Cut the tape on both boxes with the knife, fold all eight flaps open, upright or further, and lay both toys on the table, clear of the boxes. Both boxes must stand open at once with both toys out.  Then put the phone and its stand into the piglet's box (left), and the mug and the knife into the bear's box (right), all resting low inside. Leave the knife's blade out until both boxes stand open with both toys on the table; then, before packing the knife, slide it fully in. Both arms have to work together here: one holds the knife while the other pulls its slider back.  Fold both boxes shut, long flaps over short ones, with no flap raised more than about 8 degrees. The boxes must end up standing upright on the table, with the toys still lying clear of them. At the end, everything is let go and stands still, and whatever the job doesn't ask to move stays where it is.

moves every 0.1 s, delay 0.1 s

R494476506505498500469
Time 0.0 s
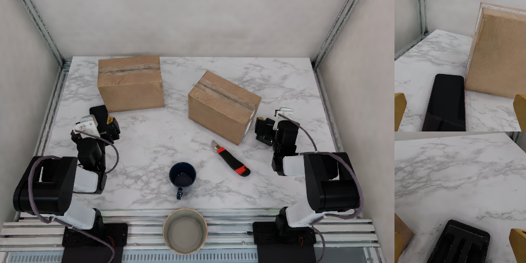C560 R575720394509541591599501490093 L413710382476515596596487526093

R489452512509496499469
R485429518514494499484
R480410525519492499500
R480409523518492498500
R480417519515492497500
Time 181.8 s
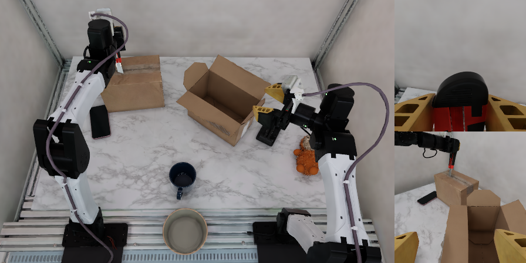C560 R543650366416516552553501585066 L426661442482526595598500518039

L502509496499501500490
L502511495
L502508494
L502510496498501500490
L502512499497501501490
L502512500496501501490
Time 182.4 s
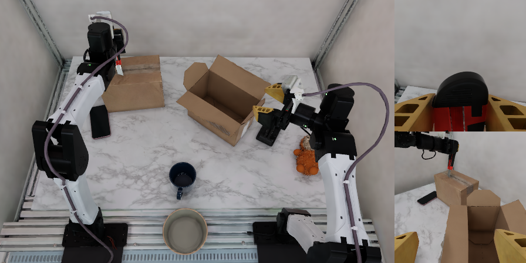C560 R543650366416516552553501585066 L426662440482526595598500518039

L502512500496501501490
L502512500496501501490
L502512500496501501490
L502512500496501501490
L502512500496501501490
L502512500497501500490
L501511500497501500490
L501511500497501501490
L501511500497500501490
L501511500497500501490
L501511500497500501490
L501511500497501500490
L501511500497501500490
L501511500497501500490
L501511500497500501490
L501511500497500501490
L501511500497500500490
L501511500497501500490
L501511500497501500490
L501511500497501501490
L501511500497500501490
L501511500497500501490
L501511500497500500490
L501511500497501500490
L503512501496501501490
L506513502495500501490
L507514503495500501490
L505511503496500501490
L503509503497501500490
L503509503497501500490
L503509503497501500490
L503509503497501500490
L503509503497501500490
L503509503497500500490
L502509503497500500490
L502509503497500500490
L503509503497501500490
L503509503497501500490
L503509503497501501490
L502509503497500501490
L503509503497500500490
L503509503497501500490
L503509503497501500490
L503509503497501500490
L503509503497500500490
L503509503497500500490
L503509503497500500490
L503509503497501500490
L503509503497501500490
L503509503497501500490
L503508503497500501490
L502508503497500501490
L502508503
L502508503
L502507502499501500490
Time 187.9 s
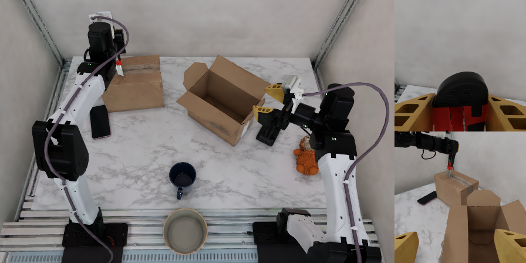C560 R543650366416516552553501585066 L427662440482527595598501518039

L502506500500501500490
L502508498
L501510496
L501511495
L500500500
L500500500500500500490
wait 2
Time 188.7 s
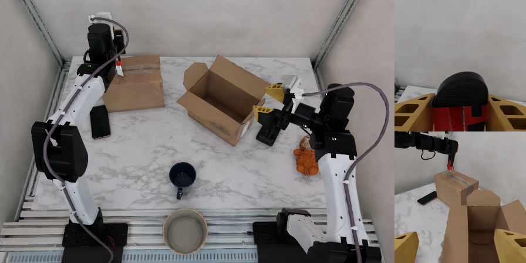C560 R543650366416516552553501585066 L426662439482526595598500518039

hold
L501500499501500500490
L501500497502500500490
L502503496
L503506495
L503508494
L505511494
L503514496
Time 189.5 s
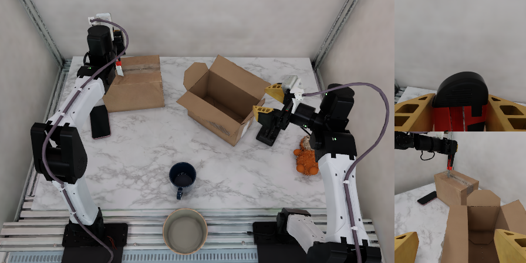C560 R543650366416516552553501585066 L426661438483523596598499518039

L502517498497501500490
L502517499496501500490
L502517499496500500490
L502517499496500501490
L502517499496500501490
L502517499496500501490
L502517499496500500490
L502517499496501500490
L502517499496501500490
L502517499496501501490
L502517499496500501490
L502517499496500501490
L502517499496500501490
L502517499496500500490
L502517499496500500490
L502517499496501500490
L502516499496501501490
L502517499496501501490
L501517499496500501490
L502516499496500501490
L502516499496500501490
L502516499496500500490
L502516499496501500490
L502516499496501500490
L502517499496501501490
L502516499496500501490
L502513500495500501490
L503509501493500501490
L504504501493501501490
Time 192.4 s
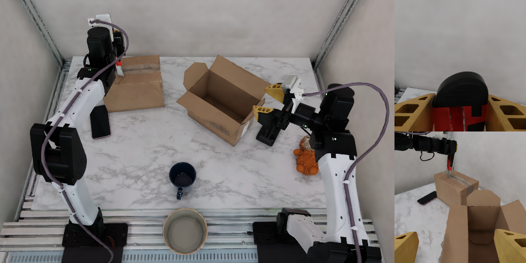C560 R543650366416516552553501585066 L426661438482522596598499518039

L504499502493501501490
L502492504495501500490
L501485505
L501478503
L502472501
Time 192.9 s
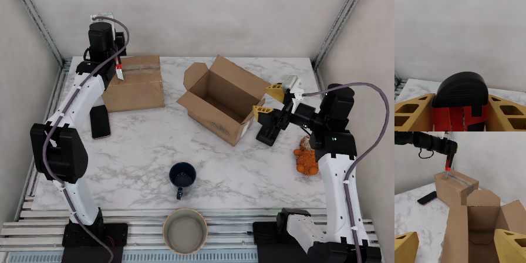C560 R543650366416516552553501585066 L428662437483533593599502517039

L502466499505500499490
L502461496507499499490
L500460497507499499490
L498458497507498498490
L496456500507498498490
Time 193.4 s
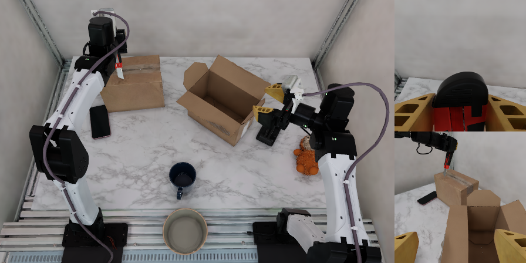C560 R543650366416516552553501585066 L430659436484535592599503515039

L496457502507498498490
L496459504506498499490
L496465505505498499490
L495473508503498499490
L494478509503498499490
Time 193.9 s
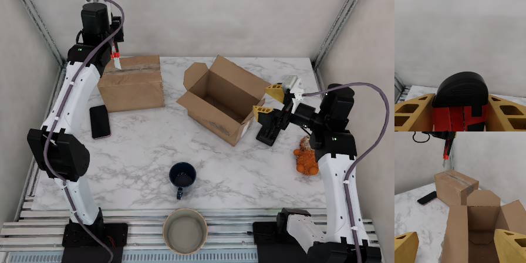C560 R543650366416516552553501585066 L430646435485532593599502516039

L491486515503499499490
L487493520504499499490
L489497524504499499490
L487498524504499500490
L490493520505499500490
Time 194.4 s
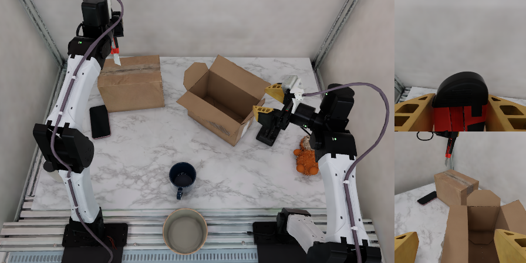C560 R543650366416516552553501585066 L429647440484534593599503516039

L491488516506500500490
L492484514507500500490
L491483514507500500490
L491485514507500500490
L491487513506500500490
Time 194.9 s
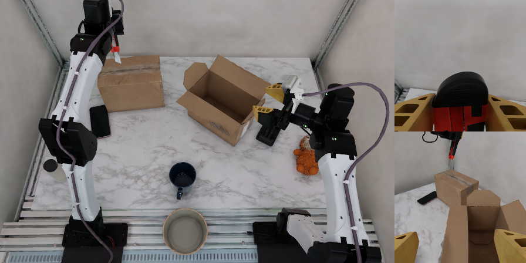C560 R543650366416516552553501585066 L428649445484535592599503516039

L494484510507499500490
L496480507508499499490
L496479505508499499490
L496478505508499499490
L495479505508499499490
L495479505508499499490
